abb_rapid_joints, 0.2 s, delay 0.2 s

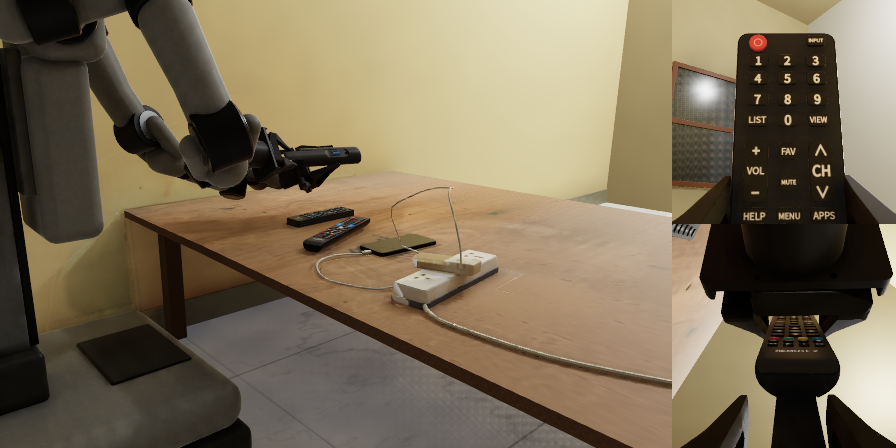R joints -17 34 -71 -114 -111 49 -39, 468 19 166, 96 18 -20, 6 57 82, 34. L joints -11 -17 27 -55 79 68 -27, 601 32 157, 72 -58 38, 4 58 81, 45. Camera -258 -1025 341, 62 75 -25, 77 -64 0
T_ROB_R: MoveAbsJ [-16.7,34.4,-70.6,-113.8,-111.0,48.9,-38.5], vmax, fine, tool0;
T_ROB_R: g_MoveTo 33.6;
T_ROB_L: MoveAbsJ [-11.3,-16.5,26.9,-55.4,79.3,67.6,-27.2], vmax, fine, tool0;
T_ROB_L: g_MoveTo 44.7;

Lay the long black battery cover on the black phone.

T_ROB_R: MoveAbsJ [-16.8,33.5,-69.7,-112.4,-110.0,47.9,-36.7], vmax, fine, tool0;
T_ROB_R: g_MoveTo 34.0;
T_ROB_L: MoveAbsJ [-10.0,-18.0,27.3,-57.8,79.5,67.4,-25.3], vmax, fine, tool0;
T_ROB_L: g_MoveTo 0.0;
